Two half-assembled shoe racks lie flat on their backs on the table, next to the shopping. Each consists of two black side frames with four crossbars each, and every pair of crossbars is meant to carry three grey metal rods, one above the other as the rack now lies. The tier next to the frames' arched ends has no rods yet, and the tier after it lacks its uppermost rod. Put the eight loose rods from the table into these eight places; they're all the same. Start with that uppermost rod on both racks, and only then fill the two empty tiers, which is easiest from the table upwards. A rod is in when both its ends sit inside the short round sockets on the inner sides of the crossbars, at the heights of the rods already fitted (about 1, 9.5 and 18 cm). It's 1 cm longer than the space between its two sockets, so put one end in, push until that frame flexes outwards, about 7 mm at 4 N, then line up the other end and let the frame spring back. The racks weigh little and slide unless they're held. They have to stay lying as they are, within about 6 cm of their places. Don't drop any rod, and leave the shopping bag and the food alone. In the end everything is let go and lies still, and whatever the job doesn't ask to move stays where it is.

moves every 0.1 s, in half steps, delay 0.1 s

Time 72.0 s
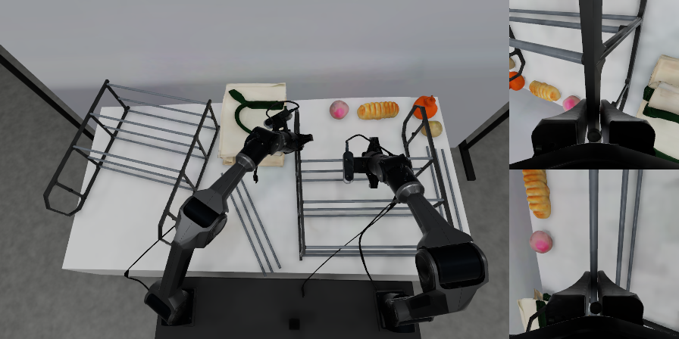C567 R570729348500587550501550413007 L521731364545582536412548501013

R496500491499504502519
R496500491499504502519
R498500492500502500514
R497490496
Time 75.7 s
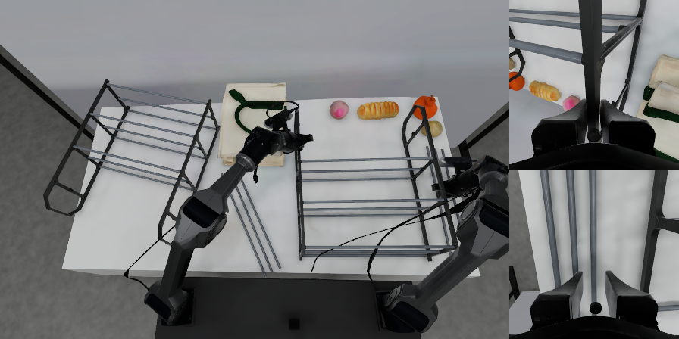C567 R640765330494600501400494501025 L521731364545582536412548502013

R499504497
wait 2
R500512500
R500524500
R500532500
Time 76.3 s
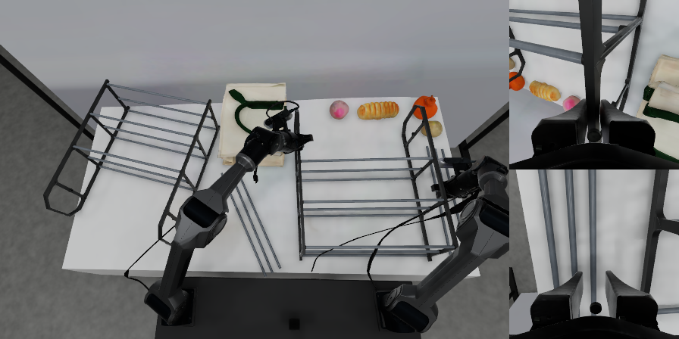C567 R640766330494600500400494501025 L521731364545582536412548502013

R498536499
R500528500
R499522502
R499514502
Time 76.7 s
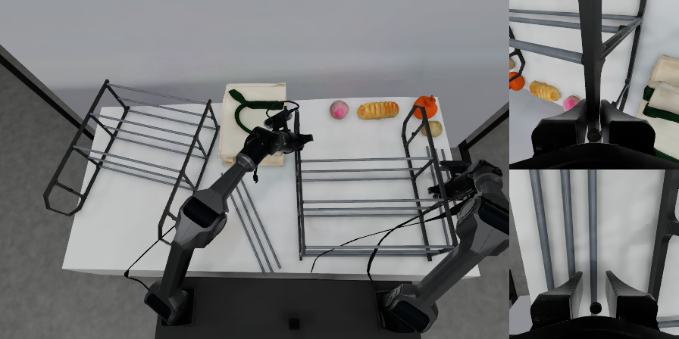C567 R640772330494600500400494501025 L521731364545582536412548502013

R499510502
R499508502
R500506500
R499506502501500498475
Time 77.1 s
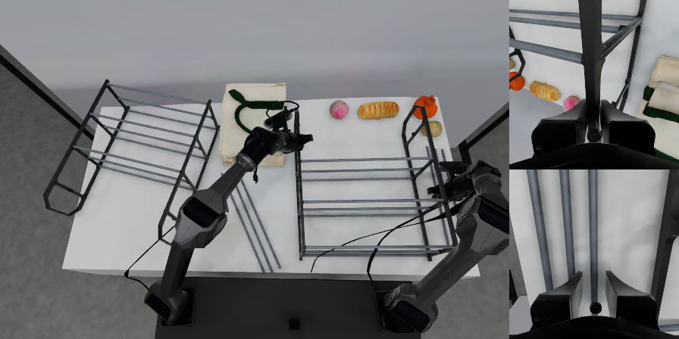C567 R640773330494600500400494501025 L521731364545582536412548502013

R499506502501500498475
R498506499500500500489
R496506498500500500494
R496504498500500500494
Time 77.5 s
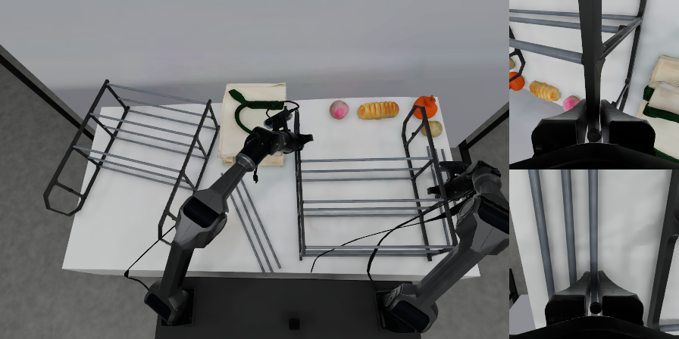C567 R641773330495600500400495501007 L521731364545582536412548502013

R496504498500500500494
R496504498
R498504499
R498504499
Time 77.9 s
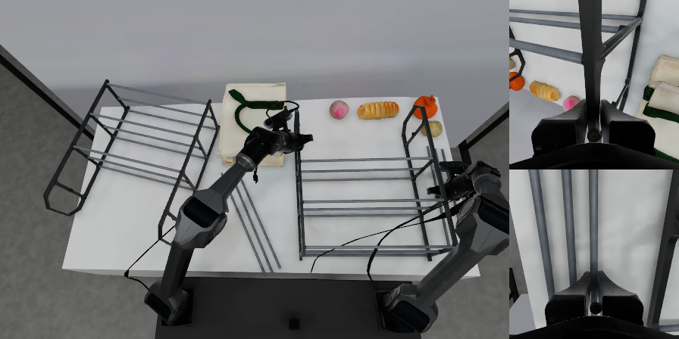C567 R641773330495600501400495500007 L521731364545582535412548502013

R498504499
R498504499
R498504499
R498504499
R498504499
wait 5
R501484498
R504464500
R523428512506500497494
R545394527515500494494
R567358552525496488494
R582338567531490480494
R555334571530484475494
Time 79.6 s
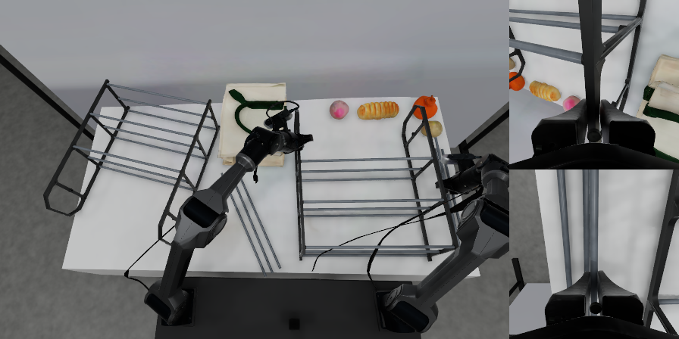C567 R648759337500600509400500498007 L521731364545582535412548502013

R523336567526478473494
R476338565520468468494
R439336567516460463494
R406346567513456459494
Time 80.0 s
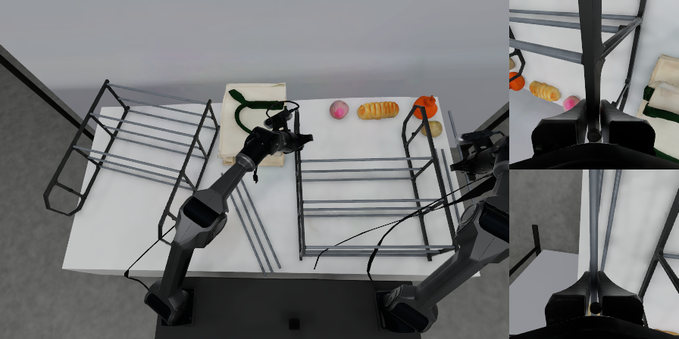C567 R648741346510598520402512488007 L521731364545582535412548502013

R390354568513456459494
R377376567510456460494
R371394566509458462494
R363414564508460464494
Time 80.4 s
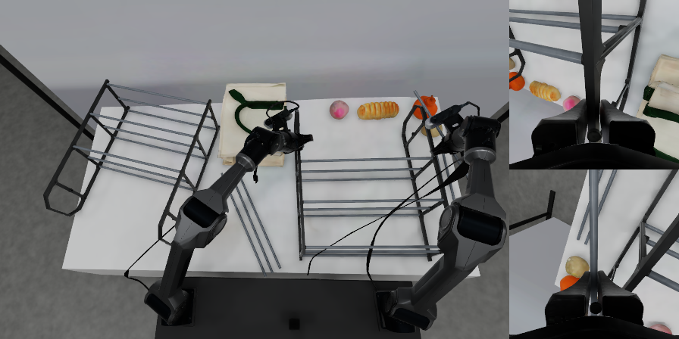C567 R626722360524593529415535460007 L521731364545582535412548502013

R358426564508462464494
R355440562508464464494
R353452561508464464494
R354474559507466465494
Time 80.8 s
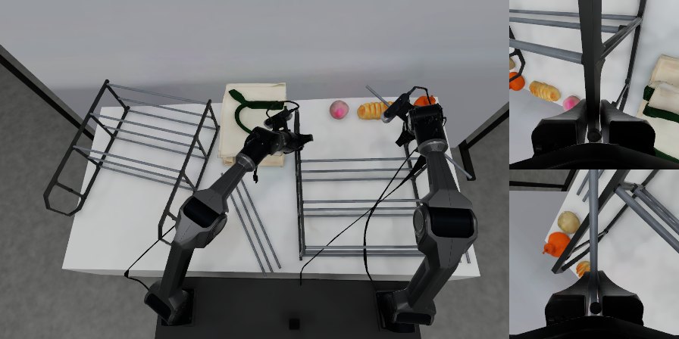C567 R600717371533586539436550442007 L521731364545582535412548502013

R355490558508468468494
R365510561512472477494
R372522564518474484494
R398546574520476497494
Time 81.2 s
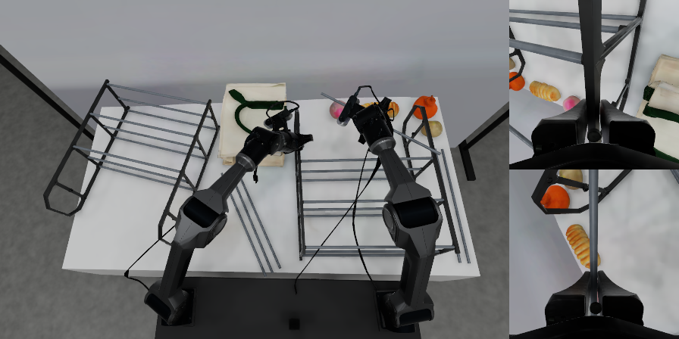C567 R575724379536581547457559431007 L521731364545582535412548502013

R418562583519478506494
R454586589516482513494
R478600591513484514494
R502610583510488515494
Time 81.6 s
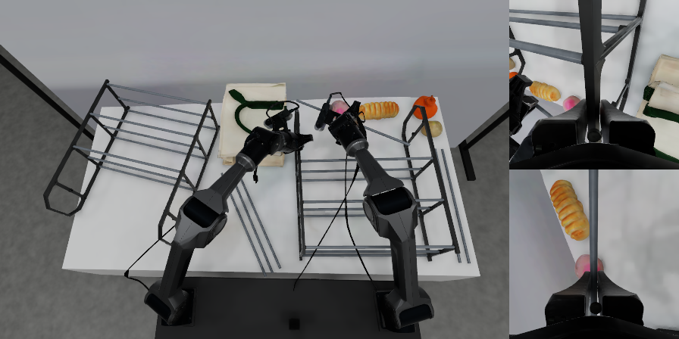C567 R563744391526580555464561429007 L521731364545582535412548502013

R527612576508490514494
R541594559508496511494
R548572546508498507494
R539532528510498503494
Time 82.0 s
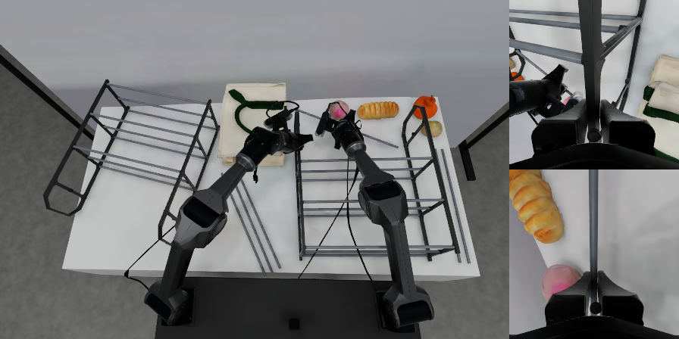C567 R568768398520582554464557427007 L521731364545582535412548502013

R531502519509494500494
R518478517511498501494
R515472515508500502494
R513472514506504501494
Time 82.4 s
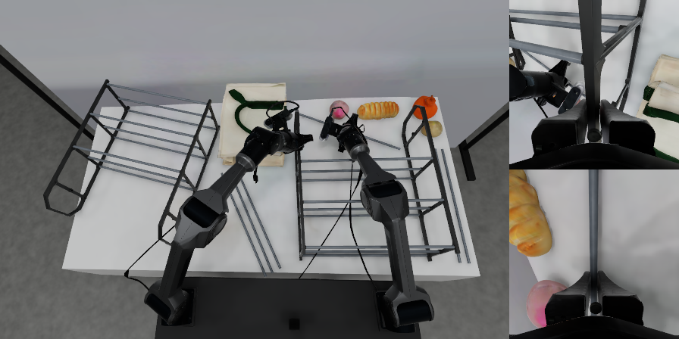C567 R570772399518581556467559426007 L521731364545582535412548502013

R514472512506504501494
R512472511506504501494
R512472511505504503494
R510474510505504503494
R508476511506502501494
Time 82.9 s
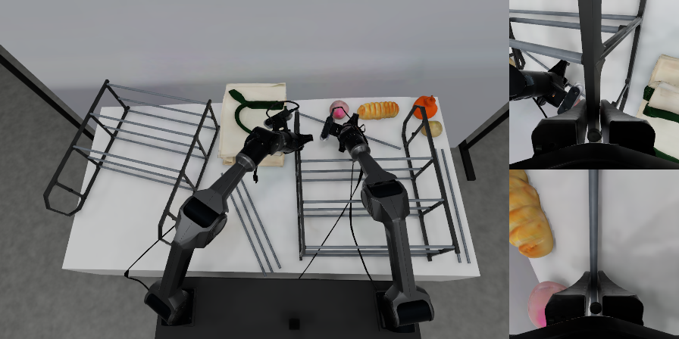C567 R571772399518581556466559427007 L521731364545582535412548502013

R501478510
R496482507
R497490505
R498494504
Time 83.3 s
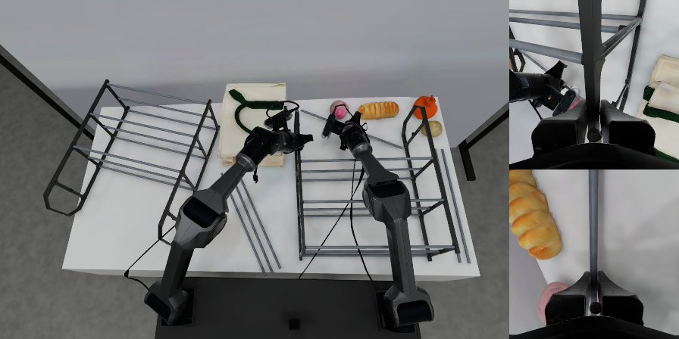C567 R572769400518580558464560428007 L521731364545582535412548502013

hold
hold
hold
R496496503498496499494
R502496501
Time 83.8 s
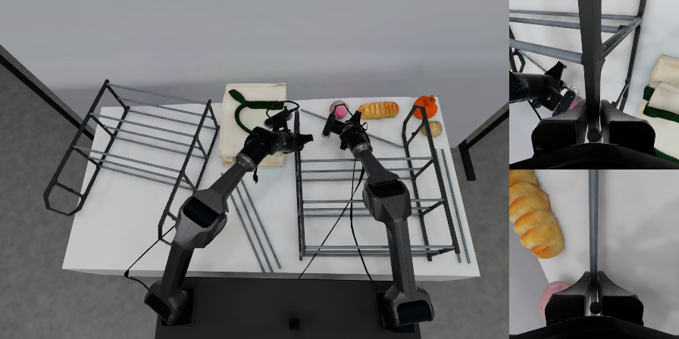C567 R572769400518579558465560428007 L521731364545582535412547502013

R505498498
R511506492495498502494
R515506492495500502494 L501502498
R516508491493498501494
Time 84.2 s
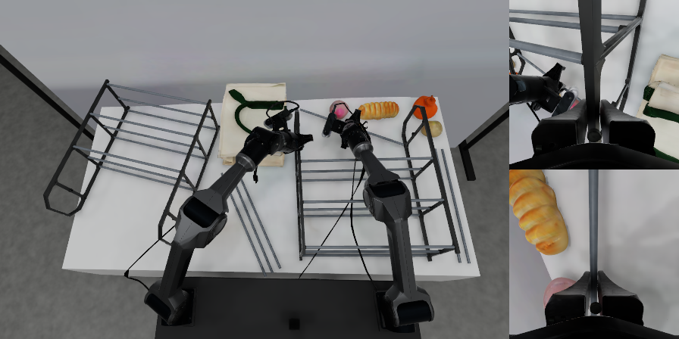C567 R572768401517579559468561427007 L521731364545582535412547502013

R513508489493498501494 L500502500
R506510489492496502494
R503510490492492502494
R501510489489490503494 L498502499
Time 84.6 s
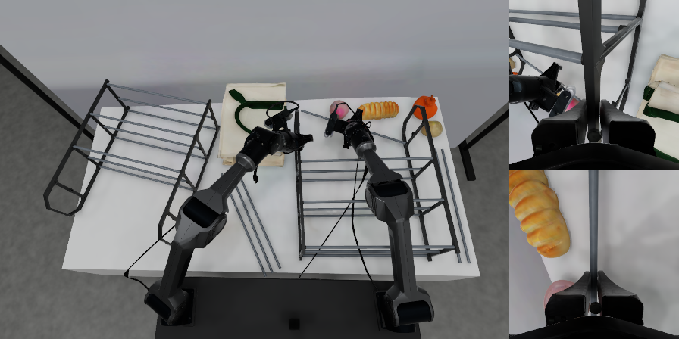C567 R573768401515580558470559425007 L521731364545582535412547502013

R503508490489490503494
R503508486487492502494
R503508481486492501494
R504510472483492502494
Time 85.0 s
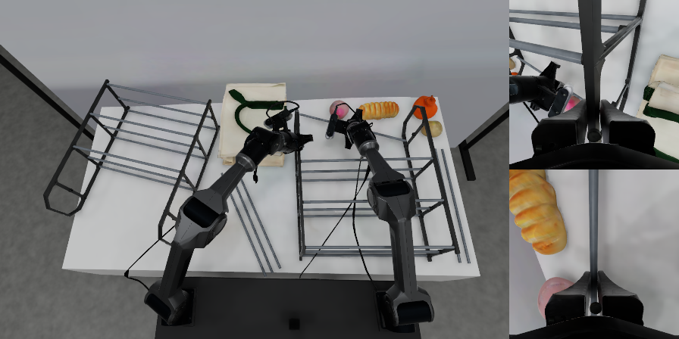C567 R573768400511583555474556421007 L521731364545582535412547502013

R506510469480490503494 L497502501
R504508475485492503494
R506510481489496503494
R503510486492500502494
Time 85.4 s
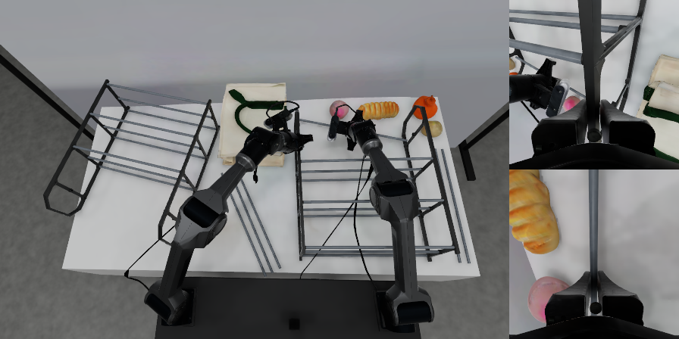C567 R573768397507586550478551416007 L521731364545582535412547502013

R502508488494502503494
R501510489495502502494
R501510489495502502494
R503508490
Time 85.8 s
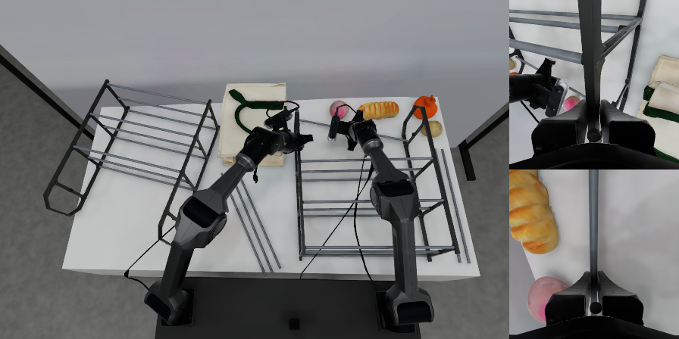C567 R573768397507587550478550416007 L521731364545582535412547502013

R502508492
R503506495
R502504496
R502504496
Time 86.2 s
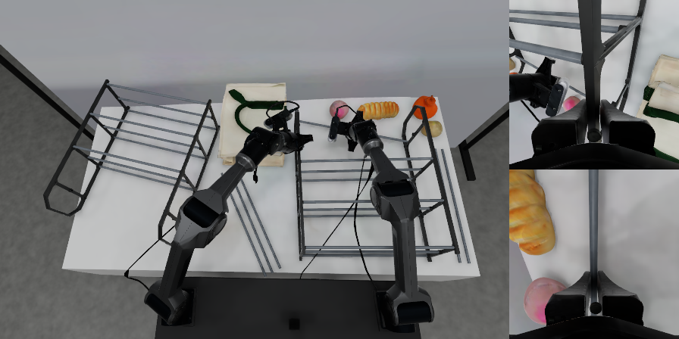C567 R573769396507587549478549415007 L521731364545582535412547502013

R501504498
hold
R494500499501504503494 L500502500
R486498501 L501502498
R482496508508510502494 L503500499
R476494514515516501494 L503500499499498497490
R479492523521524503494
R477492526524526502494
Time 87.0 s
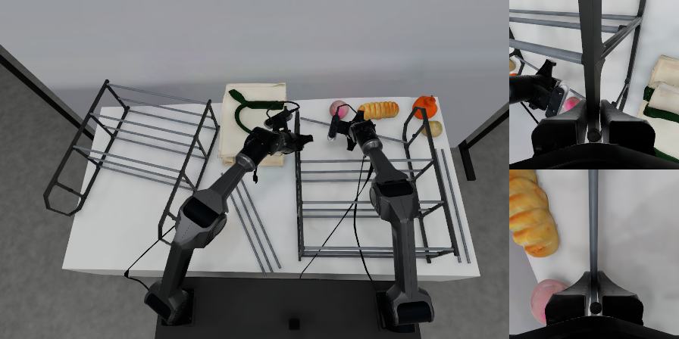C567 R573768398511584552471553420007 L521731363545582535412547503013

R484494525520524502494
R492496527516518500494
R494500519511506497494
R493502512506498494494
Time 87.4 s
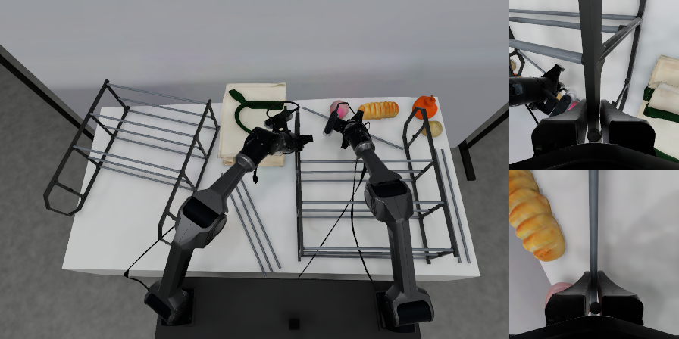C567 R573768400518581556459558430007 L521731363545582535412547503013

R491504504502492492494
R490508501502490492494
R488506500501490494494
R486504504503490495494
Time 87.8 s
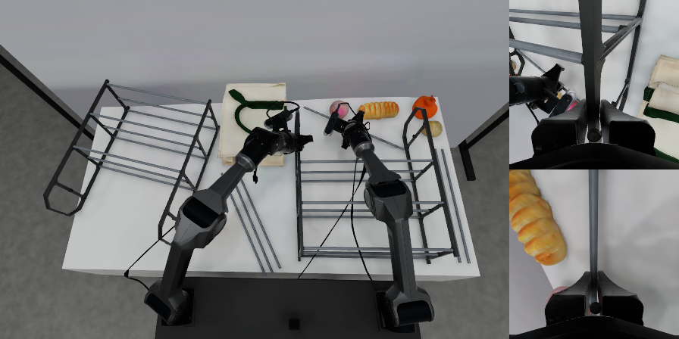C567 R574769399519581556461559429007 L521731363545582535412547503013

R485496508505492496494
R484494509506492497494
R484494509505492498494
R483492511505492498494
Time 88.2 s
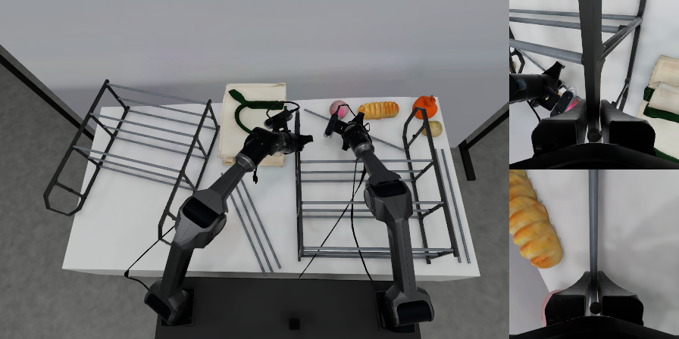C567 R574770399520581556462559429007 L521731363545582535412547503013

R485492510504492497494
R489494508504494497494
R494494506
R500496504
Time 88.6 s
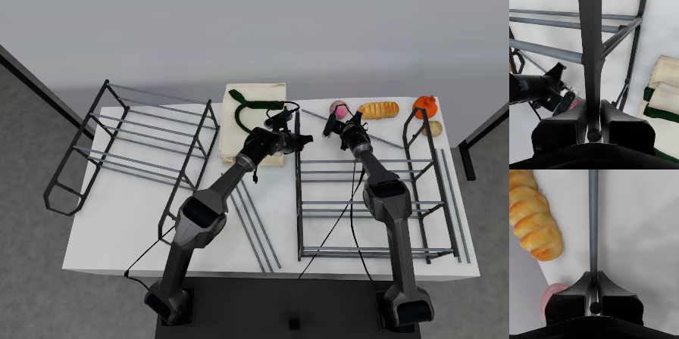C567 R572769400518579558465560428007 L521731363545582535412547503013

hold
hold
hold
R504500497501500503494
R503500495503498504494
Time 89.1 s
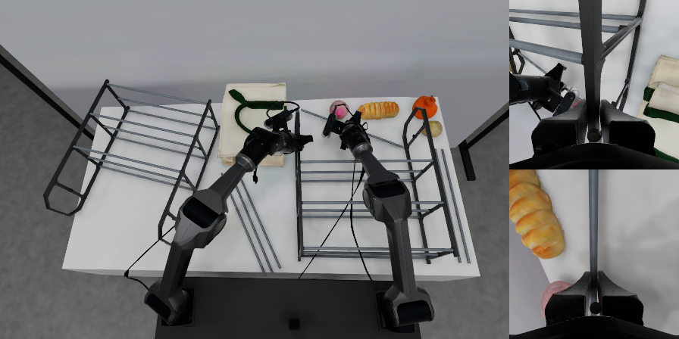C567 R572769400518579558465561429007 L521731363545582535412547503013

R504500493502498505494
R507500492
R510498494
R511498497
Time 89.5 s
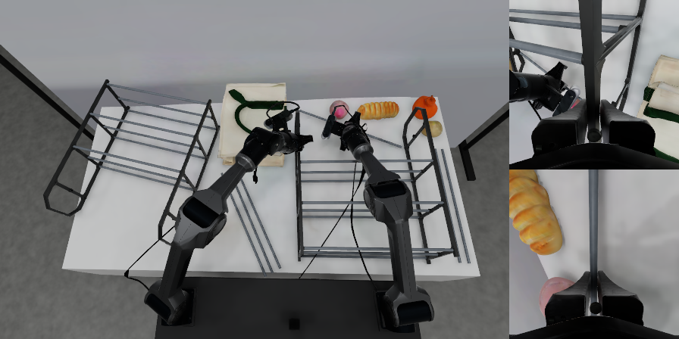C567 R571769399516579560466561429007 L521731363545582535412547503013

R509500496
R509500496
R509500496
R508500498
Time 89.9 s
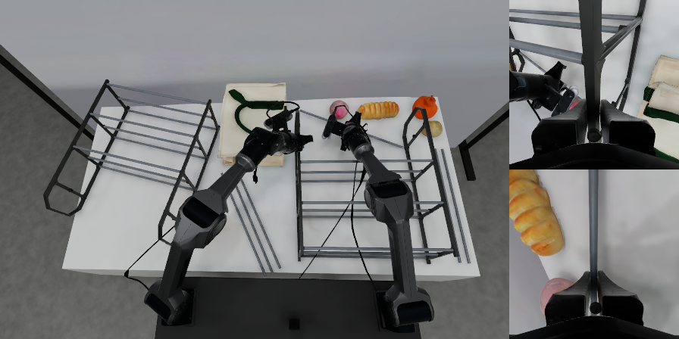C567 R572769399516579559465561429007 L521731363545582535412547503013

R504502497
hold
hold
hold
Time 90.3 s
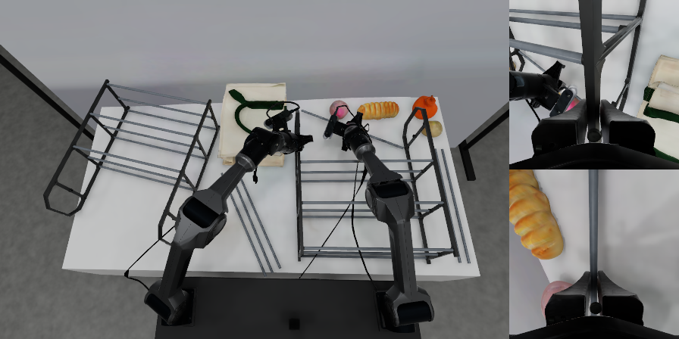C567 R572769399516579559465560429007 L521731363545582535412547503013

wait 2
R503500499
R506500497499500502494
R512500495496498503494
R515500494 L501502503
R514502496497496501494
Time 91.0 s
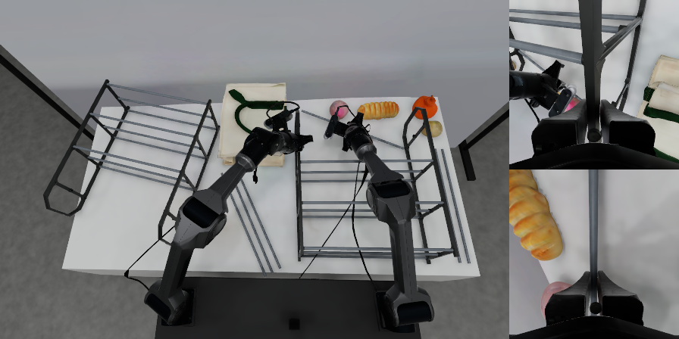C567 R573769398514580558464559428007 L521731363545582535412547503013

R509502496497496501494 L499502502
R506502497496492500494
R504502497494490499494
R502502496493490501494 L500502504
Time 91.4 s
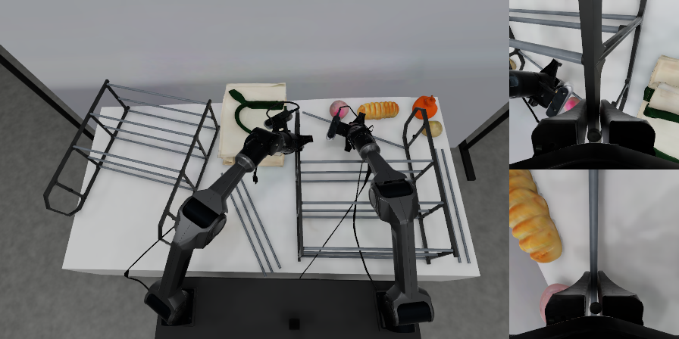C567 R574769398512581557466557425007 L521731363546582535412548503013

R503502499493490501494 L498502504
R504500497491488500494 L498502504
R503502495491488500494 L498502504
R505504487489484499494 L498502504
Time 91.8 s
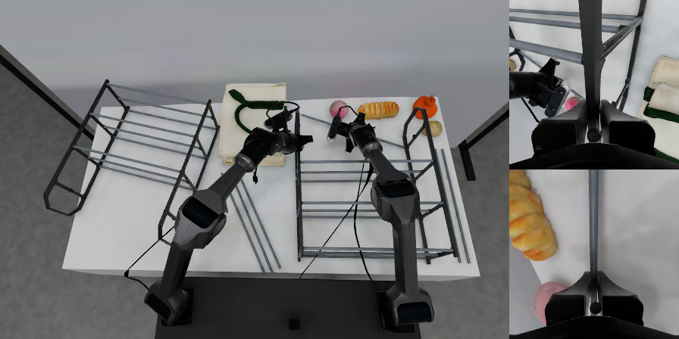C567 R573769396507584553468552421007 L521731363546582535412548503013

R505504482487484500494 L497502505
R507502488490486497494 L497502505
R508502493495490497494 L498502504
R510502499497494496494 L498502504
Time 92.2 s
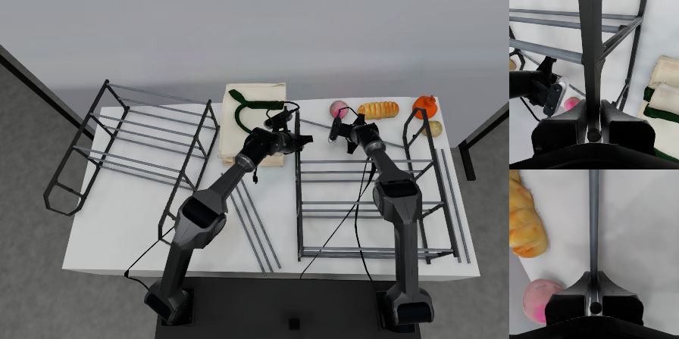C567 R572769394503587549472548417007 L521731363546582535412548503013

R511502501 L497502505
R511502501 L497502505
R511502501 L497502505
R510500503 L498502504
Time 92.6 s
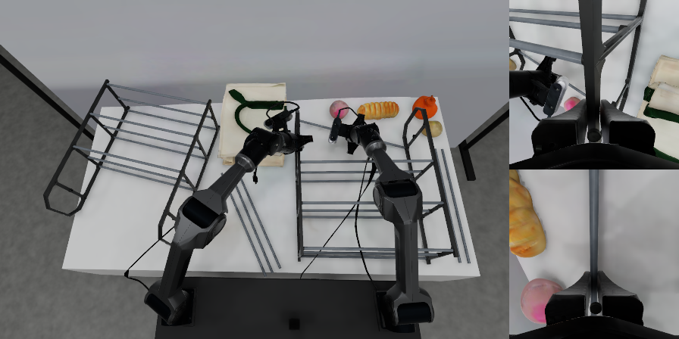C567 R572769393503587548472547416007 L521731363546582535412548503013

R510500503 L498502504
R510500503 L497502505
R510500503 L498502504
R507500504 L497502505
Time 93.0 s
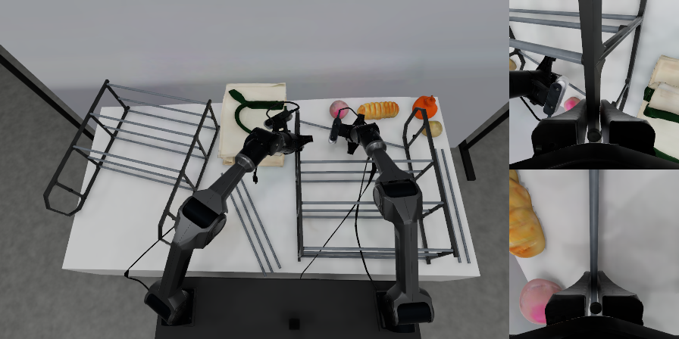C567 R572770393503588548473547416007 L521731363546582535412548503013

R507498504 L497502505
R504498505 L497502505
R504498502 L498502504
R504498502 L497502505
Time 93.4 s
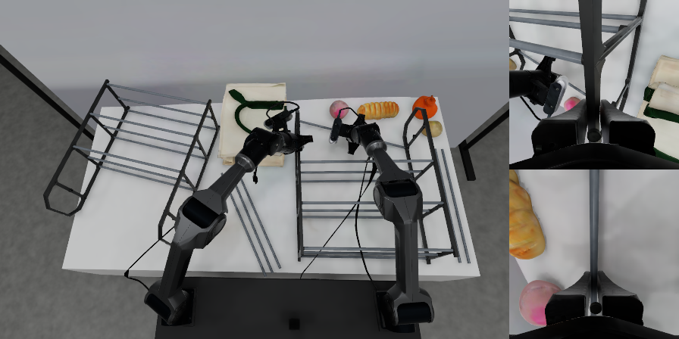C567 R573770393503588548473547416007 L521731363546582535412548503013

R504498502 L498502504
R504498502 L497502505
R504498502 L497502505
R504498502 L498502504
L498502504
L498502504
L498502504
L498502504
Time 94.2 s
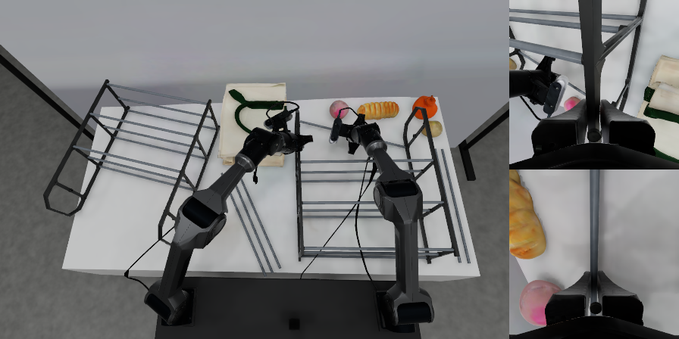C567 R573770394503588548474547416007 L521731363546582535412548503013

L496502503
L496502503
L498502504
R500502488494496503494 L496502503499498502490
R499502477487488507494 L496502503
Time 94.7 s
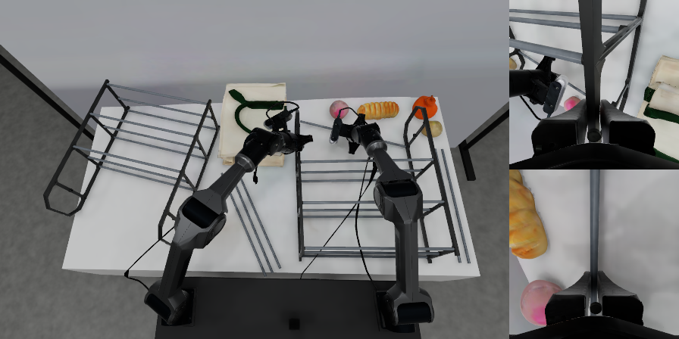C567 R573770394503588548475547416007 L521731363546582535412548502013

R500504466481484506494 L495502504
R501504460476482507494 L494502503
R502504458474484506494 L494504503
R501502460474484506494 L494504503
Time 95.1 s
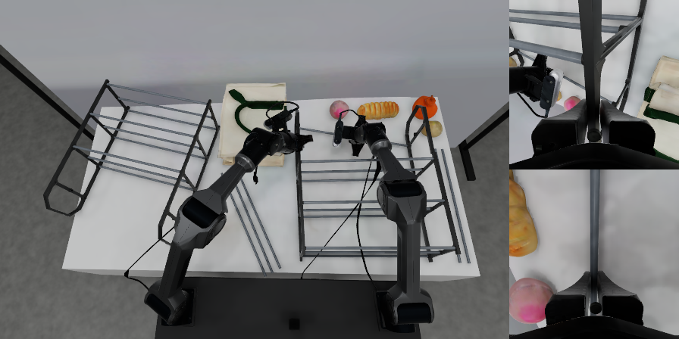C567 R574770389497592539485538409007 L521731363546581535413549502013

R500502462475486504494 L494504503
R499504463477486504494 L494504503
R497506469480488503494 L494504503
R496506473483492502494 L494504503
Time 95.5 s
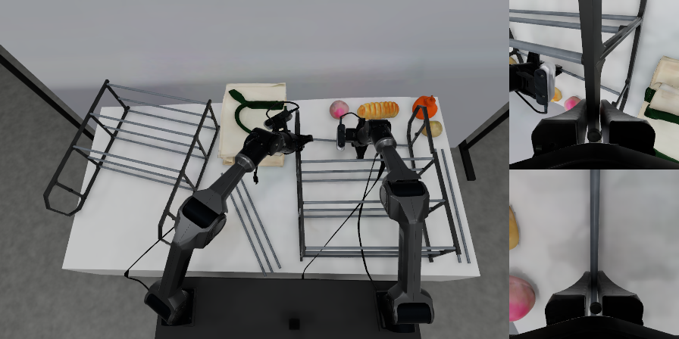C567 R574770384493596528494528404007 L521731363546581535413549502013

R496506482488496500494 L494504503
R496504486492500502494 L494504503
R496504491495502502494 L494504503
R497502494 L494504503
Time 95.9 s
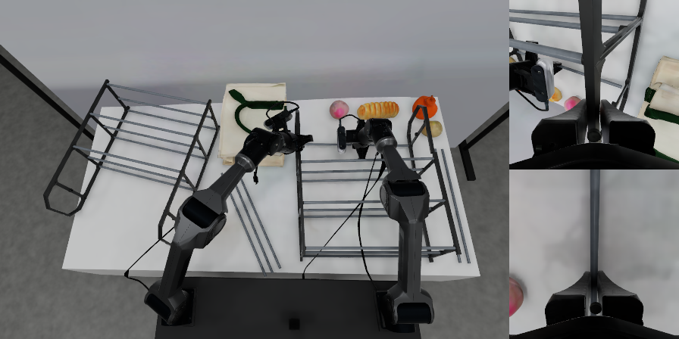C567 R574770382492596525497525403007 L521731363546581535413549502013

R497502494496504503494 L494504503
R497502494496504503494 L494504503
R497502494496504503494 L494504503
R497502494496504503494 L492504502
R497502494 L494504503
R497502496 L494504503
R497502496 L494504503
R497502496 L494504503
R497502496 L494504503
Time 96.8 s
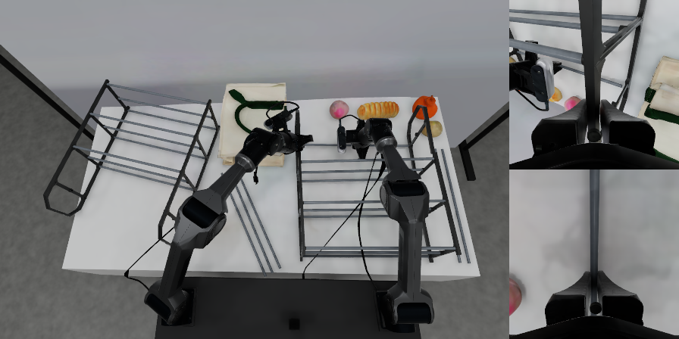C567 R574770382492597524497524403007 L521731363546581535413549502013

R498502499 L494504503
L492504502
R497504496499502502494 L492502502
R496508495498498499494 L494504503
R495510493 L494504503
R495512493499496497494 L495504502
R495512493 L495504502
R497510494 L495504502
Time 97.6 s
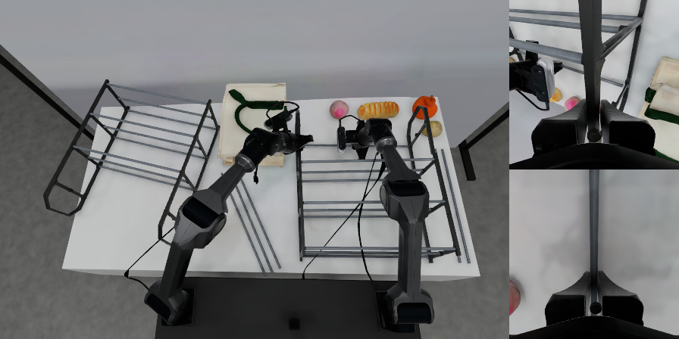C567 R574771381492597524497523403007 L521731363546581535413549502013

R493508496 L495502502
R490506497 L495502502
R488504498 L497502501
R486504497 L497502501
